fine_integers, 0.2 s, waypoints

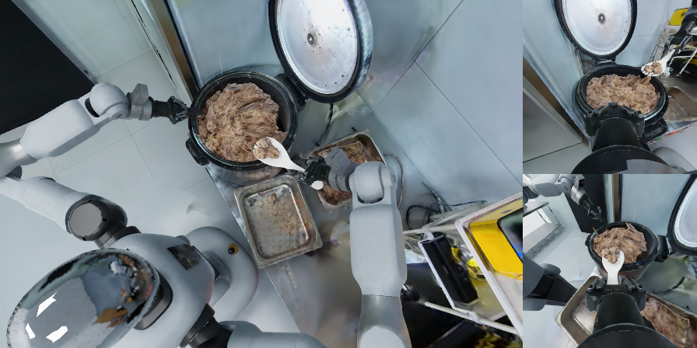R 486 -28 350, -10 65 -76, 100 6 -8, 35. L 428 339 308, 68 -43 -59, -54 -84 0, 0. Camera 223 -134 1219, 20 18 -96, 68 -73 0
48642,-2759,35017,-17529,-18022,-5683,3504,42786,33874,30781,24924,-7281,12658,0

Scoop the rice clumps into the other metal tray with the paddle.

46600,-3895,35034,-17607,-17963,-5711,0,42802,33875,30786,24927,-7278,12650,0
